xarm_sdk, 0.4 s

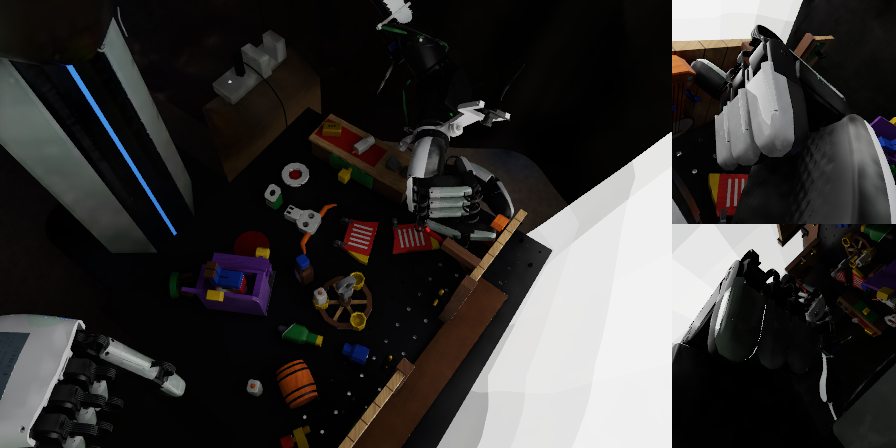R 425 -278 214, 8 56 -82, -82 -43 -38, 95, tips 34 132 70, 35 10 80, 24 75 5, 40 72 -8, 55 71 -20. L 625 149 127, 94 -8 -32, -7 -100 2, 22, tips 19 -95 79, 18 -47 82, 14 -73 18, 31 -74 7, 48 -74 -3. Camera 628 -214 665, -28 38 -88, 80 59 0
right.set_servo_cartesian([424.8, -278.3, 214.3, -155.3, 25.1, -50.9])
right.set_gripper_position(850)
right.move_thumb(34.3, 132.1, 70.3)
right.move_index(34.9, 10.1, 79.6)
right.move_middle(24.1, 74.7, 5.4)
right.move_ring(39.9, 72.1, -7.8)
right.move_little(55.2, 70.5, -19.6)
left.set_servo_cartesian([625.2, 148.6, 126.7, 176.6, -71.2, -1.0])
left.set_gripper_position(199)
left.move_thumb(18.8, -95.2, 79.4)
left.move_index(17.6, -46.6, 81.6)
left.move_middle(14.2, -73.2, 17.7)
left.move_ring(30.9, -73.5, 7.4)
left.move_little(47.8, -73.6, -2.9)

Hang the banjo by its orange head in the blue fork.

right.set_servo_cartesian([424.9, -278.5, 214.2, -155.3, 25.1, -51.0])
left.set_servo_cartesian([624.3, 149.4, 124.7, 177.3, -71.0, -1.6])
left.set_gripper_position(0)
left.move_index(17.6, -46.7, 81.6)
